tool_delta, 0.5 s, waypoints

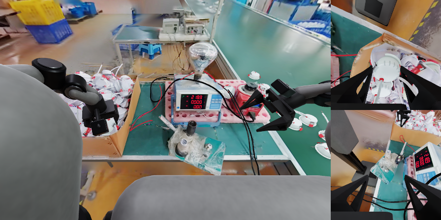R 283 337 292, -81 57 -12, -19 -8 98, 89. L -229 414 324, 1 100 0, -93 1 -38, 68. Base. Camera 556, 0 72 70, 100 0 0

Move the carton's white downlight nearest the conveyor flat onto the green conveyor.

R503506509488511507500 L506493436499501510477 B500500500
